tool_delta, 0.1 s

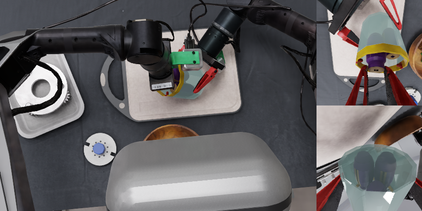R 65 949 233, -57 35 -75, 58 -47 -66, 86. L 17 884 231, 19 98 3, 10 1 -100, 23. Camera 1038, 0 99 17, 100 0 0

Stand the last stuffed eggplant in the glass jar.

R500500500500500500474 L503503505499500500515
